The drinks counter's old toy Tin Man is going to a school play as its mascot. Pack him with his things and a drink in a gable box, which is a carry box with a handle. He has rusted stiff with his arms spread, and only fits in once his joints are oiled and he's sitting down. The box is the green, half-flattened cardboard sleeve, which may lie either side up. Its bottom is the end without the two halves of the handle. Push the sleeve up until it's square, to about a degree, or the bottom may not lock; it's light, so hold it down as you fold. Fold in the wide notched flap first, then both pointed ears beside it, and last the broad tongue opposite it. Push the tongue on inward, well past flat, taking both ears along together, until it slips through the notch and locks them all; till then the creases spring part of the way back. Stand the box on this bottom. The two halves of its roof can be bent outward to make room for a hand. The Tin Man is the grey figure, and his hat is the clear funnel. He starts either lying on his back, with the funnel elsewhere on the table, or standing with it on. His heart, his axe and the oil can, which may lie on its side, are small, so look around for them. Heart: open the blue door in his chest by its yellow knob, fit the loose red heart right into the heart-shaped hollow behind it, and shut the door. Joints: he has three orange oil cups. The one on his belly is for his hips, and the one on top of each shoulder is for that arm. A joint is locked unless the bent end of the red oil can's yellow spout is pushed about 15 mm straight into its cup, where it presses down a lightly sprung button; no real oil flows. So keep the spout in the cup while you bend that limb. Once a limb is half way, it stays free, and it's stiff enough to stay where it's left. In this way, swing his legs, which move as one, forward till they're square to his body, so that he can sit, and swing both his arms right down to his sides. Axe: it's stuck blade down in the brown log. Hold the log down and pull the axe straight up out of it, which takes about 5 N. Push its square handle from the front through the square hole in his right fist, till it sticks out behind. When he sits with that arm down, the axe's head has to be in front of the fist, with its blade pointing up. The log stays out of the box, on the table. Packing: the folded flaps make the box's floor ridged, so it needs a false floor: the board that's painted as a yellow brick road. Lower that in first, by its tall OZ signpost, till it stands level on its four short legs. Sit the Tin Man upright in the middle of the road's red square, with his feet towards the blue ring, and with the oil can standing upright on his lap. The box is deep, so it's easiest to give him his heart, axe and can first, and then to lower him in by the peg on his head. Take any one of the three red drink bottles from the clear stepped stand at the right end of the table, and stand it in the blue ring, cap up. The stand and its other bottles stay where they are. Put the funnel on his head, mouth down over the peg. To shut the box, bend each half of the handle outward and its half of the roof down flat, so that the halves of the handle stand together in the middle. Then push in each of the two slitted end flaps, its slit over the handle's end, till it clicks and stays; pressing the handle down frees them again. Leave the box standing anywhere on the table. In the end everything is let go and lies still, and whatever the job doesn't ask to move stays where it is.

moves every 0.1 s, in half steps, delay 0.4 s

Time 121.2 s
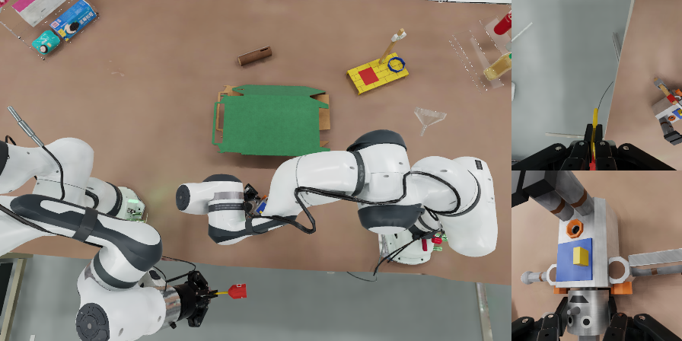C575 R499772292552585510444543429047e566652284 L472716221543590503493500600006e353612283

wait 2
R500474496504494515490
R499448493509488530490
R501422487512484542490
R506402485515482550490
R522392479517482551490
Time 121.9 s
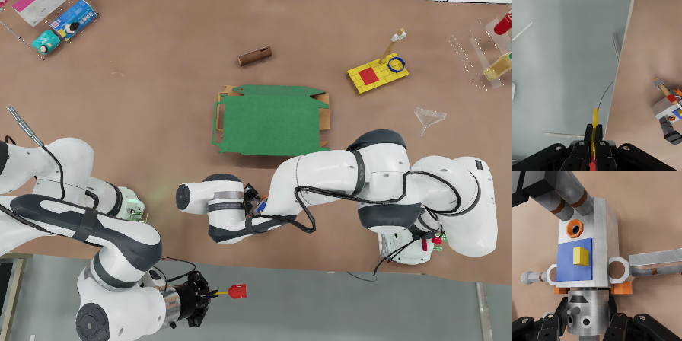C575 R499772292551585510444542429047e567649284 L472716221543590503493500600006e353612283

R536388477518482549490
R545392472519482547490
R547396468518482549490
R544404465517484551490
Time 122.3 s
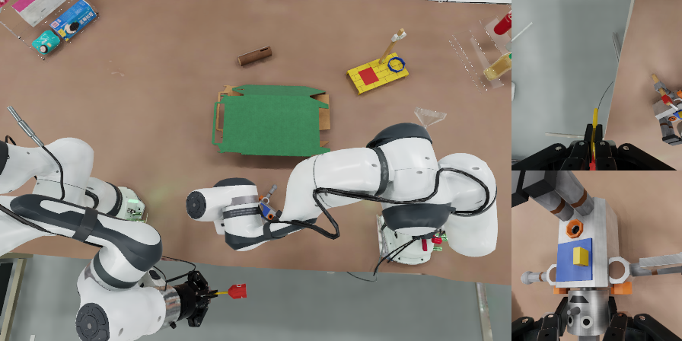C575 R495764290529594518441533426047e577636282 L472716221543590503493500600006e353612283

R541408461517484551490
R539416460516484553490
R535422459514484552490
R532430457514482552490
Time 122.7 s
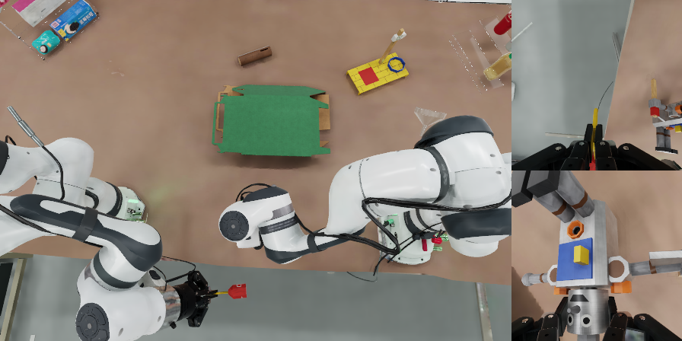C575 R499753284504596528442525423047e594622278 L472716221543590503493500600006e353612283

R528434456514482554490
R522442455512484553490
R519448456511484555490
R512454457511484555490
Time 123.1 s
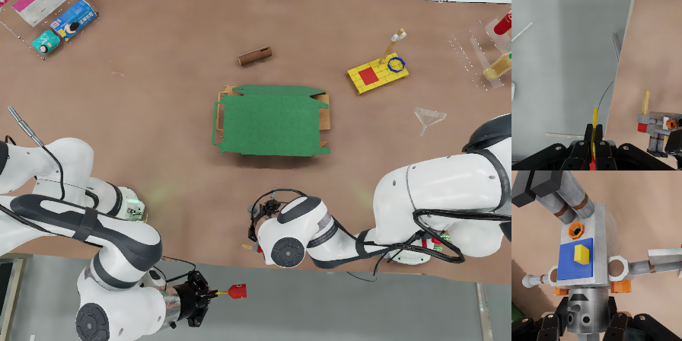C575 R503745278477591536444518419047e610614276 L472716221543590503493500600006e353612283

R508456458511484555490
R502456460511484555490
R497454462510484557490
R489450471513484560490
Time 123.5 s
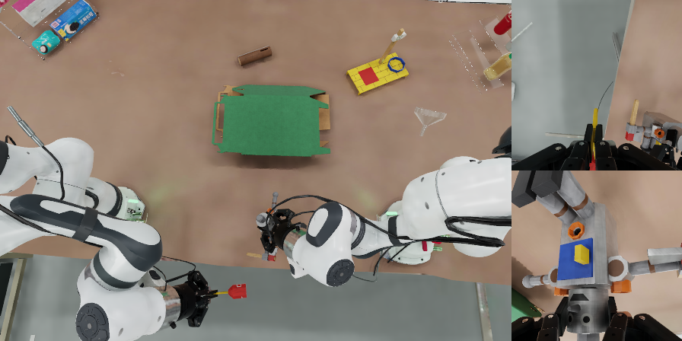C575 R508742271452579539450512414047e619611275 L472716221543590503493500600006e353612283

R485446474515484561490
R479444478514484563490
R476446481512484562490
R472464484508488547490
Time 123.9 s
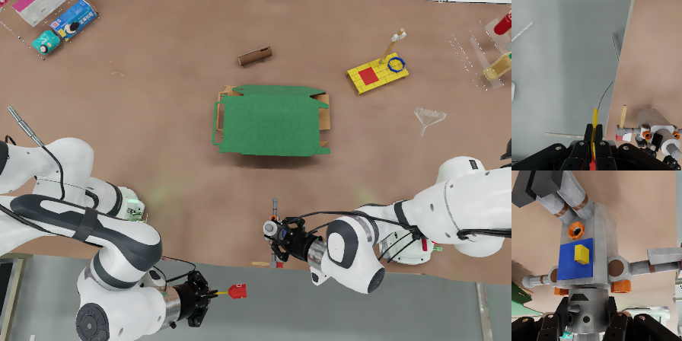C575 R512744266432564537457506410047e621611273 L472716221543590503493500600006e353612283

R471482485503494532490
R470494489501498522490
R467498490499500517490
R465500489500500515490
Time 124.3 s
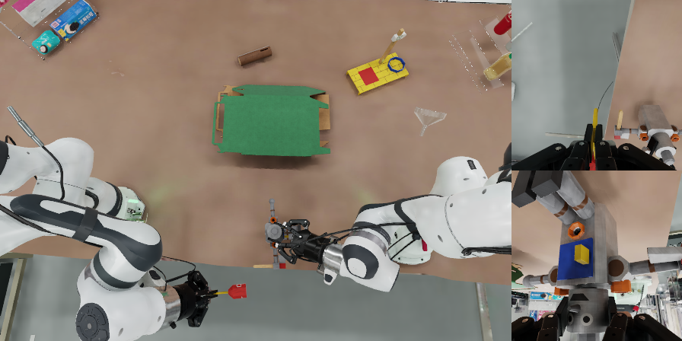C575 R513742264416542534464503407047e620611271 L472716221543590503493500600006e353612283

R464502488500500515490
R463502486500500515490
R461504485500498515490
R463506486498498514490
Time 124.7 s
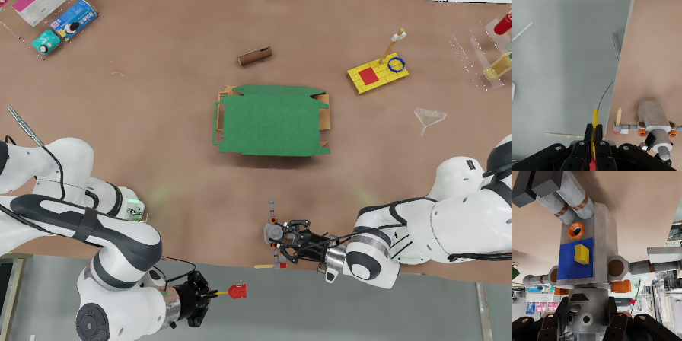C575 R514747264415540534464502407047e615613270 L472716221543590503493500600006e353612283

R467516486497500512490
R470526485497500507490
R473534482498500505490
R476538481e435530498
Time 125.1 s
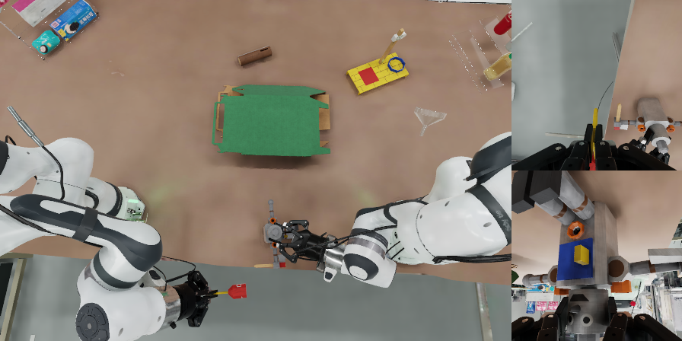C575 R513749265414537534465502407047e610615269 L472716221543590503493500600006e353612283

R478538481e439528500
R479538482
R479538482495500498490
R479538482495500498490
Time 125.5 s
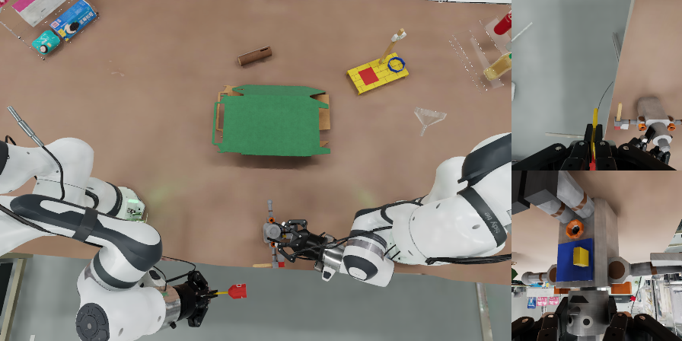C575 R512749265412533534464502407047e607616269 L472716221543590503493500600006e353612283

R481524483495498496490
R481508483495498496490
R481508483495498496490
R481508483495498496490
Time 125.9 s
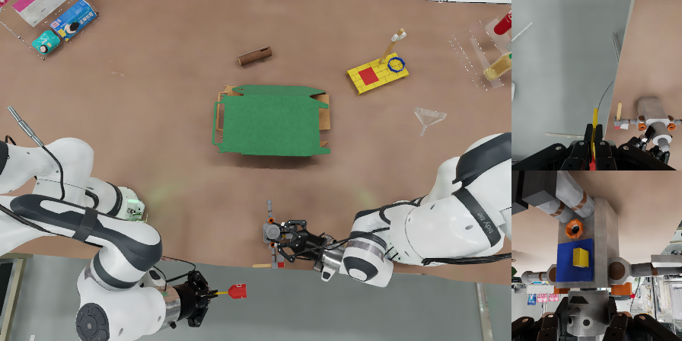C575 R512749265412532535464502407047e606616269 L472716221543590503493500600006e353612283

R481508483495498496490
R481508483495498496490
R483508484495498496490
R487508485
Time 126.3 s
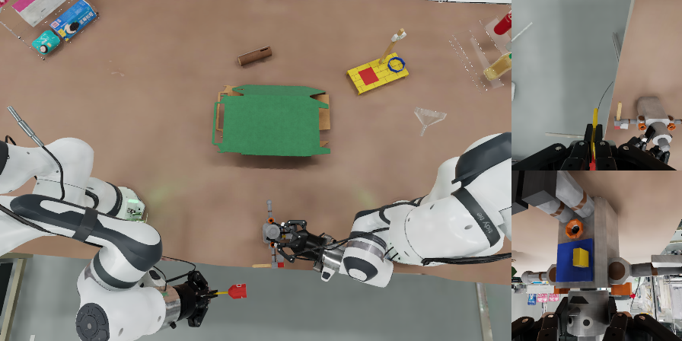C575 R512749265412532535464501407047e605616269 L472716221543590503493500600006e353612283

R487508485
R487508485
R490508489497498497527 L497528512499500508494
R491506492497498497527 L494554524498500519494
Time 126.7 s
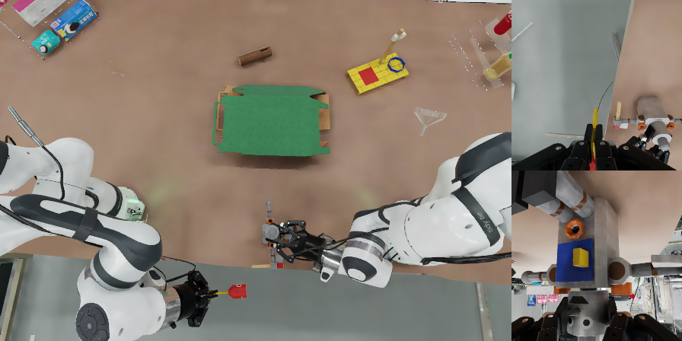C575 R511749264412533534464501407047e605616269 L472716221543590503493500600006e353612283

R494504493497498497527 L493572532496500524494
R493500497498500499520 L494586534496500529494
R491498500497500501510 L495594533495502531494
R490496502 L496590529495502531494
R490496502 L497594523493502525494
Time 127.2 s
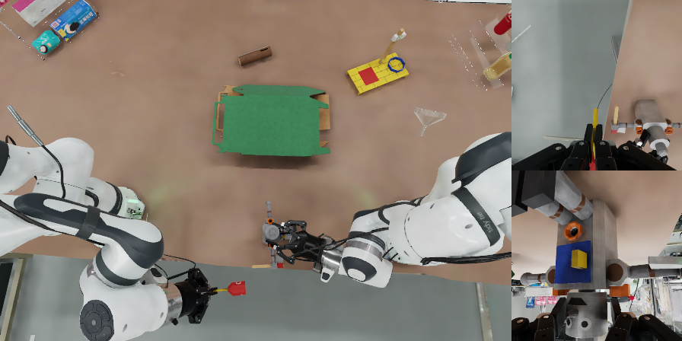C575 R512750264412534533465501406064e605616269 L471721225539592503492500600006e356612283

R490496502 L500596520494502519494
R490496502 L502592516494502515494
R506486496 L504596511496502509494
R522476490 L509598508496502505494
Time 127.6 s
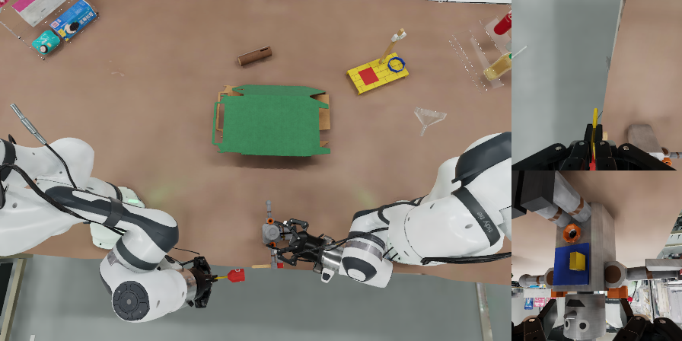C575 R512750263412534533465501406074e605616269 L469733231525597503491499600006e365610283

R534468487 L514596504
R551456483 L512570499
R565446481 L510542493
R564440464498510495500 L508518491
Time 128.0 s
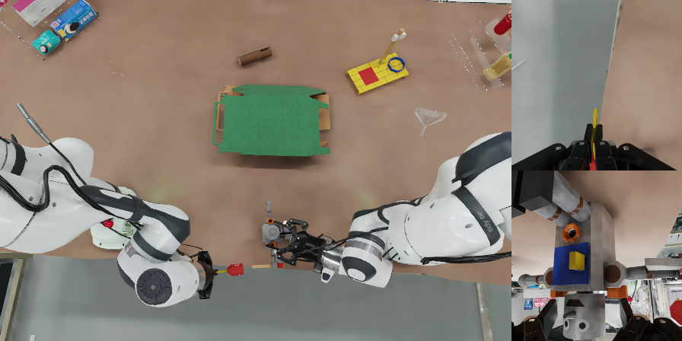C575 R511750263412535532466500406074e607616269 L468746234519598502492500600006e377610282

R556438452496516489500 L511504490
R535440439493520486482 L512498492
R518446429492522483482 L514498493
R502456425491524481464 L524498495
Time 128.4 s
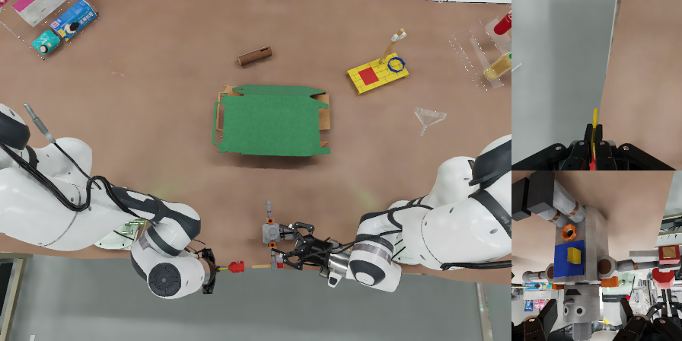C575 R518746259413537533464499407074e615613268 L468755235517598501493500600006e386611281

R495466421490526478475 L535500496
R484496436491526476461 L545500498
R474524454492528474472 L549502497
R480536476496520479482 L538506497
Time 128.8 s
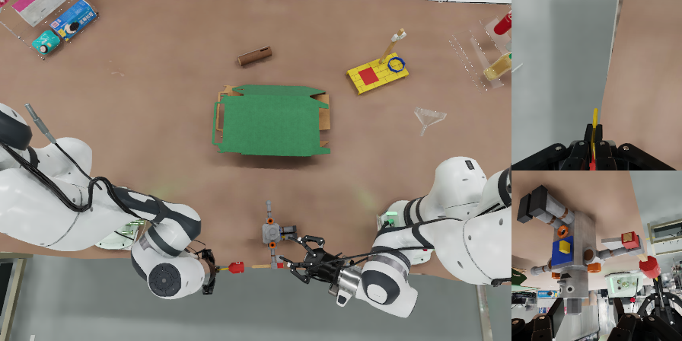C575 R522739249420545540454497411052e625611267 L468755234518598501493500600006e387611281

R480554496499516482478 L532506497
R483558514502512486486 L527506499
R483554523503512488488 L527506499
R483546523504510491500 L526504500
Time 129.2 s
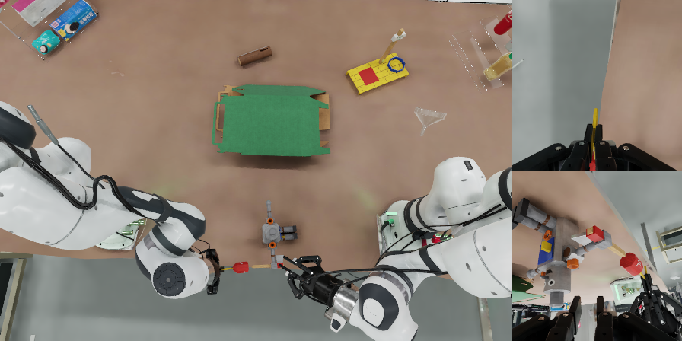C575 R520736240429555545444496417014e624611266 L473754235519598501493501600006e388611281

R486534518504508495500 L523504501
R488522512505506498500 L525504502
R491514511505504498500 L527504503
R493508510506504501500 L529504504
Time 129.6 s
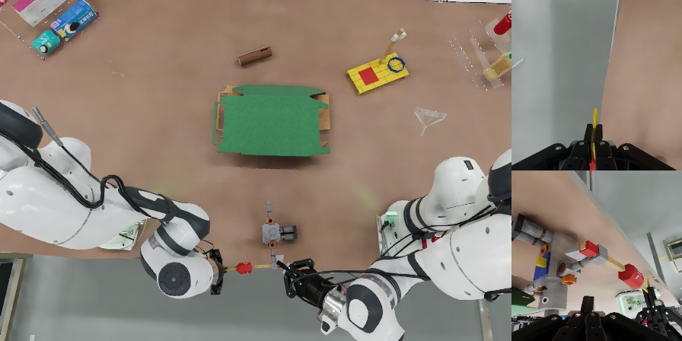C575 R518743241434559547441497419000e616613265 L474755234519598500493501600006e391612281

R495504511506504501500 L531504505
R495504511506504501500 L533504505
R497504512506504501500 L531504505
R496504514506504501500 L526504505
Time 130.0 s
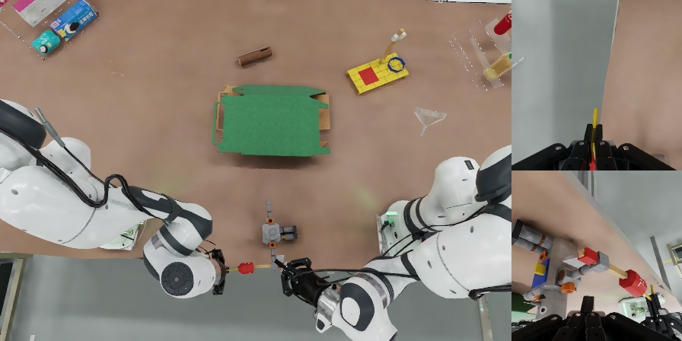C575 R517745241436560547440498420000e613614265 L476755234519598500493502600006e392612281

R496504514506504501500 L520504504
R496504514506504501500 L515504505
R496504514506504501500 L513504506
R496504514506504501500 L513504506
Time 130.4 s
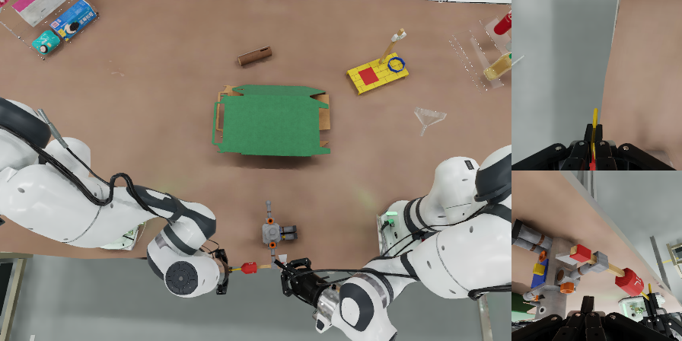C575 R517745241435560547440498420000e613614265 L479755234519598499493502600006e394612281

R498504510506502501500 L511504505
R498504504 L509502504
L509502504
L509502504
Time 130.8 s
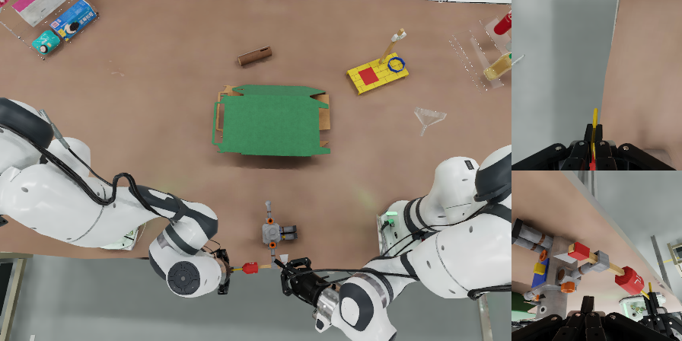C575 R516745242436560548439499421000e613614265 L479755234519598500493502600006e395612281

L509502504
L509502504
L509502504
L509502504
